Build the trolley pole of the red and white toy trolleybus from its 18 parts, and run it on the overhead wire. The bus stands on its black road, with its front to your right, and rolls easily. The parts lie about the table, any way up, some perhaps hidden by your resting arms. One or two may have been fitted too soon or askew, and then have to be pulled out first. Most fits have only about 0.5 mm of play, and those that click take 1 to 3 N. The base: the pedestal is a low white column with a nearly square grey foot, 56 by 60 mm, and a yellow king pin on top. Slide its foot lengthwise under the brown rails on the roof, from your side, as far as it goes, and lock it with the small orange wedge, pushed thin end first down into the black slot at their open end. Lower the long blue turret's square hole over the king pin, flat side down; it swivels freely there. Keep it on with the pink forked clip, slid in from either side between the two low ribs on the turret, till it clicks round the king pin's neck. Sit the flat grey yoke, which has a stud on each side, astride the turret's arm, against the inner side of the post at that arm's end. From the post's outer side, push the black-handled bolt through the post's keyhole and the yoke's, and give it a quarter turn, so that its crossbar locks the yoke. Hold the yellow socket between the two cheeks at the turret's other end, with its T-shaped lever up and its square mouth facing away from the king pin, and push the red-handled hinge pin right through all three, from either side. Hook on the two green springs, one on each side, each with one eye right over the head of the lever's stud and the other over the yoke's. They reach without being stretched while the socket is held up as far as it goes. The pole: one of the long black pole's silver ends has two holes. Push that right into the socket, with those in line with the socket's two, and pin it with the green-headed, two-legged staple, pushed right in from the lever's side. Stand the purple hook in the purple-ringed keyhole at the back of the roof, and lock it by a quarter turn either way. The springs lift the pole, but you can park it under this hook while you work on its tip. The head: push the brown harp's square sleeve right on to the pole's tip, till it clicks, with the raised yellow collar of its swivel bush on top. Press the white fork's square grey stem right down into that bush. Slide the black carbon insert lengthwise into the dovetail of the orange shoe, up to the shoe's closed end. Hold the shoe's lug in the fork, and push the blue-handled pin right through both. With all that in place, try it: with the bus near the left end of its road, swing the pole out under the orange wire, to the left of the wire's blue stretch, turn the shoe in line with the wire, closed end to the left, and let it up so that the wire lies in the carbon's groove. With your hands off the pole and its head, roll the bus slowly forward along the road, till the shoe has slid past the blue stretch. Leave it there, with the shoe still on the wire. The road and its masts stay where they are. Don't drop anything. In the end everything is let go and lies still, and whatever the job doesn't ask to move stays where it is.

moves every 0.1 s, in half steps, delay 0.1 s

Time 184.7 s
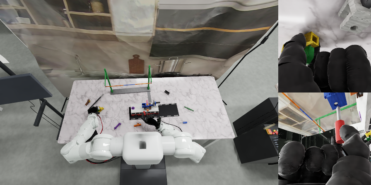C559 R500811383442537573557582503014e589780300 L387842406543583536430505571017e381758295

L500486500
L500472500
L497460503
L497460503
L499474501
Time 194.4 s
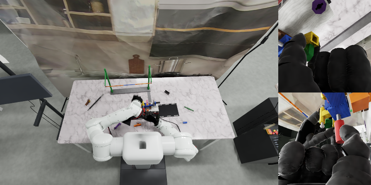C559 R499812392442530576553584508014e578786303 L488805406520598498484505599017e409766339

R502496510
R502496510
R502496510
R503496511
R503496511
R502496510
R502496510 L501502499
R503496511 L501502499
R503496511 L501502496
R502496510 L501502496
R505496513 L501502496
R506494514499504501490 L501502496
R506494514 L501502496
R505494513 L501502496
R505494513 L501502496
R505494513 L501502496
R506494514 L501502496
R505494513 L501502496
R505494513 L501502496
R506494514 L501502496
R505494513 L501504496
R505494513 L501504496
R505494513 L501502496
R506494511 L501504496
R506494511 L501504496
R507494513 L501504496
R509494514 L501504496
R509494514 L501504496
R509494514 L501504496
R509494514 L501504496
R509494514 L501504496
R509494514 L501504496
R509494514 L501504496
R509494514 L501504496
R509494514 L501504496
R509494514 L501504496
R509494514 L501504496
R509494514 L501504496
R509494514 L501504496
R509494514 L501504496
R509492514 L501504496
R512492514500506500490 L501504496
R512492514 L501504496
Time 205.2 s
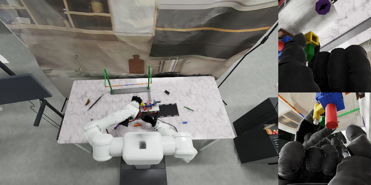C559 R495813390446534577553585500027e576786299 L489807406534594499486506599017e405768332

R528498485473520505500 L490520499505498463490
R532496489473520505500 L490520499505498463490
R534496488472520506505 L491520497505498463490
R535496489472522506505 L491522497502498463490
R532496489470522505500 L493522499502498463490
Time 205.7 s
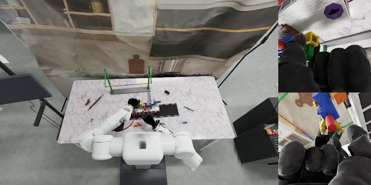C559 R501814387458551575546583469030e581783286 L488811406564576504488505599017e399772316

R532494489470522505500 L494524500503498465490
R532492489472520506500 L494518500502498480490
R532494489472520506500 L494512500
R534498491473522505505 L496504502499500501508
R534500491473522505505 L494504500
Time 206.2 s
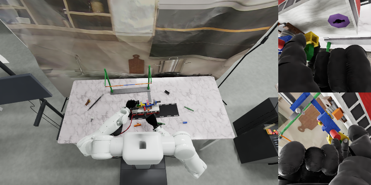C559 R509814385469569565534572440032e584779275 L488814405578562506489505599017e398774308

R534504491470520505500 L496504499500500500514
R532506492472520506500 L497504500500500500508
R532512492473522505500 L497502500499500501510
R531518491470522505500 L499500501500500500510
R531520491472522506505 L500496503501500499505
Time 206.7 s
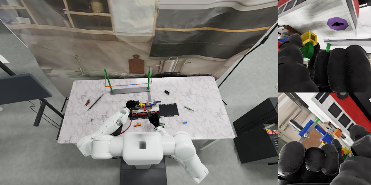C559 R517817382477584550518554418034e584776268 L488814405578563505489506599026e398774308

R532522492473522505505
R532524492470522505500
R532522492472522506500
R532520495473522505500
R532524495473520505500
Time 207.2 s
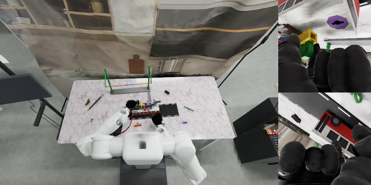C559 R525824379481594530498530405038e580776265 L488814405578563505489505599029e398774308

R530518495475520506505
R527514498479518505505
R521510501483514503500
R513504504492508500500
R510502504494506500500
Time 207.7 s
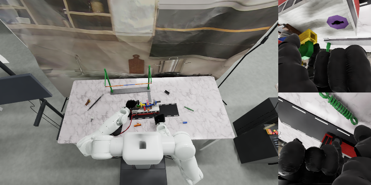C559 R531829377481597513483510402042e575778265 L488814405578562505489505599029e398774308

R511506500492506503500e503504508
R513506501492508503500
R517506502492508500500
R514506503490508502500
R511504503493508502500
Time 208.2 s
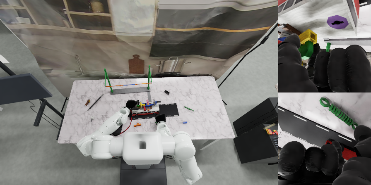C559 R533831376480598506478501403042e575779267 L488814405578562505489505599029e398774308

R507500504
R506500503
R506500503
R504500501
R503500503
R503500503
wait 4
R504518498499500501488 L503504500505496486500
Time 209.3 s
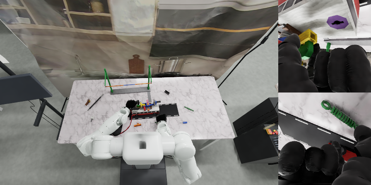C559 R534832377480598504475499403042e574780267 L488814405578562505489505599029e398774308

R507532498499500501488 L504508498509494476500
R508530497 L501518493504494482500
R506524497500500500494 L503516497504494482500
R504522498501500501494 L506510500508496477500
R504522496 L503514497505496480500
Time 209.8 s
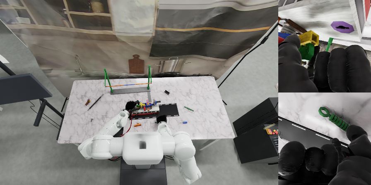C559 R536837377478598505475499403027e574780267 L489815406588546513486500599029e401777304

R503514497 L500512497503496489500
R503512497 L500506497
R501512499
R501512499
R501510499500500500495
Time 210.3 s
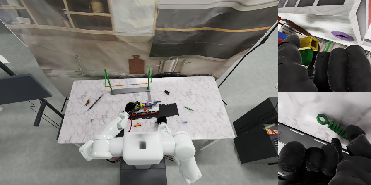C559 R536841376478598504475499403026e574780267 L489816406590540515484499599029e403779301

R500508500500500500495
R500506500500500500492
R499504501500498500494
R497502500500498500484 L500500500500500500470
R499502499500500500486 L500500500500500500470
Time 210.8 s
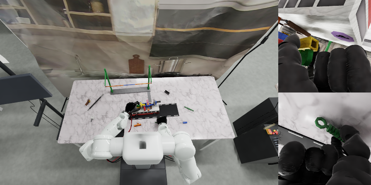C559 R537843376478598504475499403013e574780267 L489816405590540515484499599023e403779301

R499502499500500500492 L500500500500500500488
R499500499500498500492 L500500500500500500488
R499500499500498500492 L500500500500500500488
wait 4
R499486499
R499472499
R500462500
R501460501
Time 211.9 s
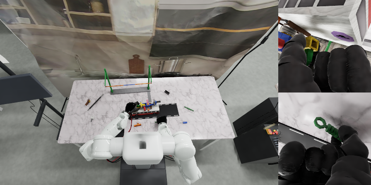C559 R536840376478597504475498403011e574780267 L489816405591540515484499599016e403779301

R503476503
R503490503
hold
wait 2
L497490500500500500508
L493480499
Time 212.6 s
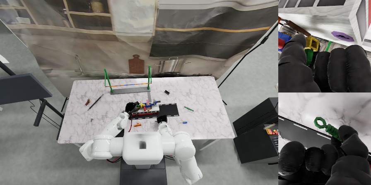C559 R536836376478597504475499403011e575779266 L489816405591540515484499599016e403779301

L493472499
L494468500
L499466501501500501500
L501466501
L506466503500500511500
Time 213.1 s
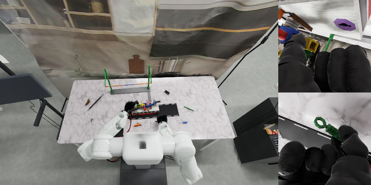C559 R536835376478597504475499403011e575779266 L488811405590541515483500599016e400777301

L509468503498502523500
L511466503498502528500
L514468503496502533500
L517470502495502534500
L518472501497502535500
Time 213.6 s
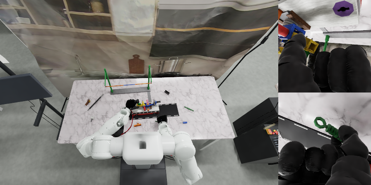C559 R536835376478597504475499403011e575779266 L488807405577563513483501598016e399774308

L521474501498502534500
L523474502496502533500
L524476504495502534500
L524478504497502535500
L526480502497502535500
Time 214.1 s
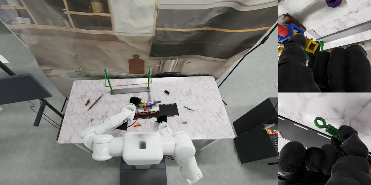C559 R536835376478597504475499403011e575779266 L491803406551585509482501598016e402771324

L524482504494502535500
L518486504498502520500
L511492503e513502510
Le504508496
hold
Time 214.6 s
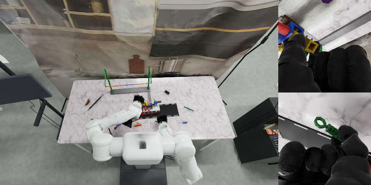C559 R536835376478597504475499403011e575779266 L494801406534594506483500598016e409767337

hold
hold
L506496500497500509500
L508494500498500517500
L510494501498502520500
L510494501496500521500
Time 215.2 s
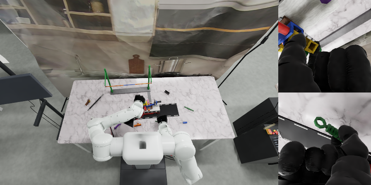C559 R536835376478597504475499403011e575779266 L495800406527596505482500598016e412766340

L507496501497500514500
L504498501
Le503506494
Le503508494
hold
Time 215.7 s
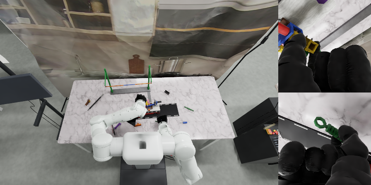C559 R536835376478597504475499403011e575779267 L496800406519598503482500598016e416765344

hold
hold
R479468522500490503492
R460434542500480508492
R450410558506474511492
R455410559506474511492
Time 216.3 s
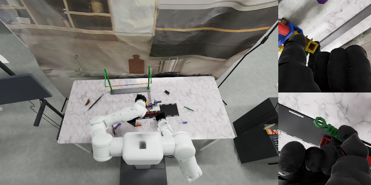C559 R531828380474597501485497401011e576781272 L496800406519598503482500598016e416765344

R456412558504476510492
R456412560504476510492
R456420558504478510492
R462426557506480508492
R475460540503488506492
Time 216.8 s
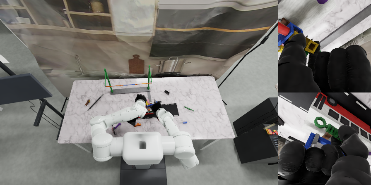C559 R519808393466594495508498400011e576786289 L496800406519598503482500598016e416765343

R491486527
R495502514
R493500516
R492502514
R492502509
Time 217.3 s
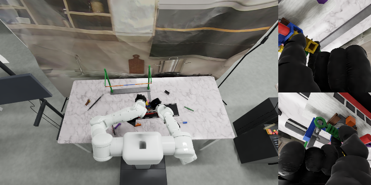C559 R518805399465594496511499401011e574787296 L496800406519598503482500598016e416765343

R493500502
R494498500
R494498500
R494498500
R494500500
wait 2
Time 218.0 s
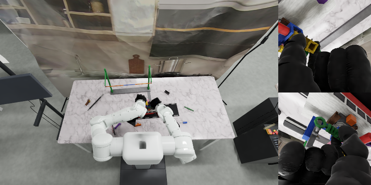C559 R517805400465594495511499401011e574787298 L496800406519598503482500598016e416765343

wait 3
R499498507500496500492
R497498511499494501492
R502498510
R506500506
R504500501
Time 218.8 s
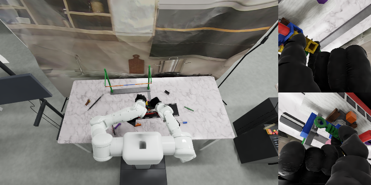C559 R516805401464593494514499401011e574787300 L496800406519598503482500598016e416765343

R504500501
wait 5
R499498501
R497496503502498504492
R497498506
R500502508
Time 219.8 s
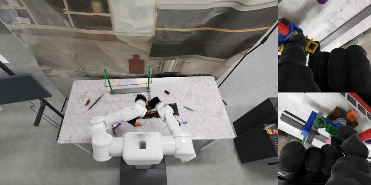C559 R516804402463593494515500401011e574787300 L496800406519598503482500598016e416765343

R499500507
R497498506
R494500506
R494500506
R494498503
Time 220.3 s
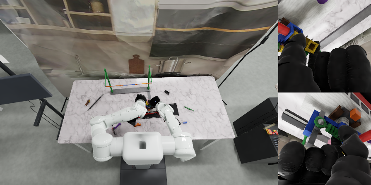C559 R516804403463593494515500401011e574787301 L496800406519598503482500598016e416765343

R494498503
R497498503
hold
R499502501
R500504503
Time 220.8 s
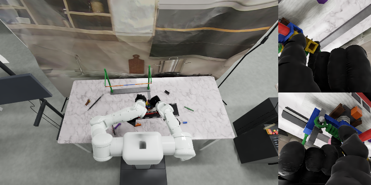C559 R516804404463593494515500401011e574787302 L496800406519598503482500598016e416765343

R499504501
R497502500
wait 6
R497502500500500500514
R497502500500500500514
R499500499499500501508
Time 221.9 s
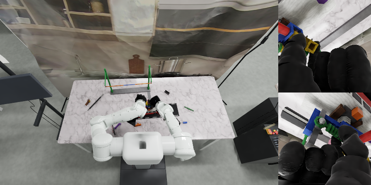C559 R516805404463593494515500401015e573787302 L496800406519598503482500598016e416765343

hold
hold
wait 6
R506480503
R511458503
R530444506501504499500
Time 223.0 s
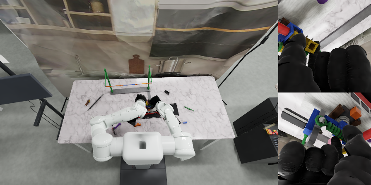C559 R516802404462592493515498401020e574787303 L496800406519598503482500598016e416765343

R544446509501508499500
R560456510503512500512
R568466510503514500512
R564478509500514500506
R564498509500514500500
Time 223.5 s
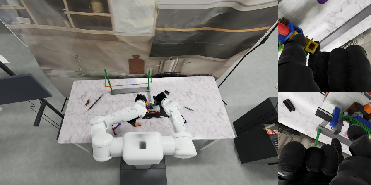C559 R528791406462592497506499400031e577786304 L496800406519598503482500598016e416765343

R568516507500516500500
R567524506499516499500
R564532506499514499500
R565536507499514499500
R569542506497516500500
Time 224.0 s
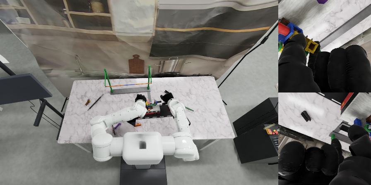C559 R544795408461592502494500400031e580785299 L496800406519598503482500598016e416765343

R542526502497510500500
R544526500499510499506
R555530506500512500506
R569542506497514500500
R569540506497514500500
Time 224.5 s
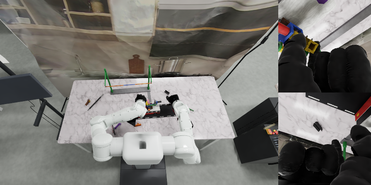C559 R557802409461592506484499401036e581784294 L496800406519598503482500598016e416765343

R568540504499516499500
R567540506499516499500
R567540506497514500500
R569540506497514500500
R568540504499514499500
